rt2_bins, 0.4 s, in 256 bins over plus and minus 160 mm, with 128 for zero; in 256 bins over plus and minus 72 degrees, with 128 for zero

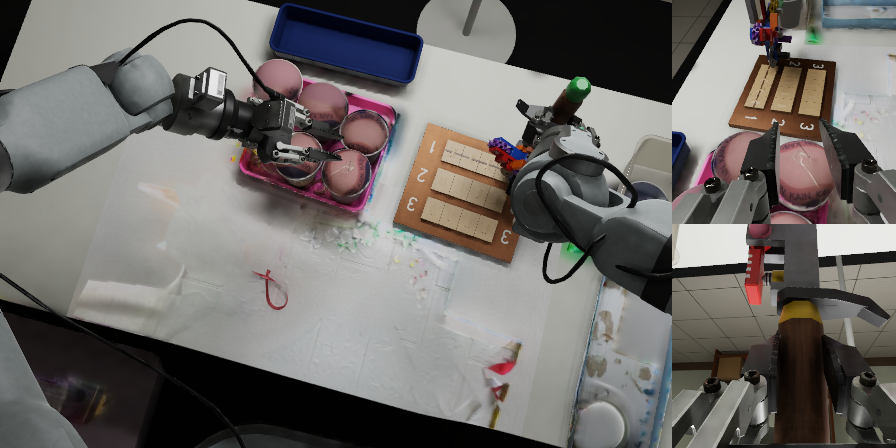R 601 -149 263, 66 -6 -75, 9 100 0, 28. L 495 137 203, 15 -82 -55, -98 -18 0, 26. Camera 142 42 1317, 22 6 -97, 26 -97 0

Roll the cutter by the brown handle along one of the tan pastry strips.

0 80 130 146 153 136 117 255 128 128 128 128 128 128 186
